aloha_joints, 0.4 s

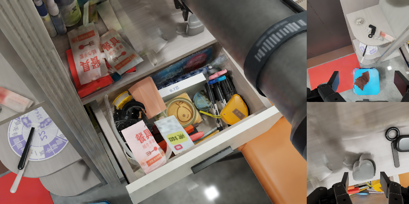R joints -75 -139 -57 -79 94 11, 774 -208 277, -11 3 -99, 7 -100 -4, 54. L joints -44 -53 -110 -84 70 40, 373 370 644, 50 3 -86, 3 -100 -2, 88. Camera 304 -33 891, 40 -6 -92, -15 -99 0
[-0.773, -0.919, -1.923, -1.460, 1.227, 0.693, 1.00, -1.301, -2.432, -0.993, -1.386, 1.632, 0.187, 0.61]

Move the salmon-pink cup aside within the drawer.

[-0.773, -0.919, -1.923, -1.460, 1.227, 0.693, 1.00, -1.302, -2.406, -1.003, -1.401, 1.632, 0.186, 0.71]
